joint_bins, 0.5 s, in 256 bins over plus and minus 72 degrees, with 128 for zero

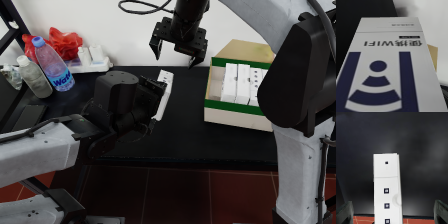R joints 32 117 123 -80 -5 42, 369 17 201, 18 22 -96, -14 -96 -25, 80. L joints -34 62 24 10 -6 -87, 293 59 130, 79 -40 -47, 37 -31 88, 85. Camera -83 -2 555, 62 6 -78, 5 -100 -3

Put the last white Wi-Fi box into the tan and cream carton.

128 128 128 128 128 128 209 128 128 128 129 128 128 115
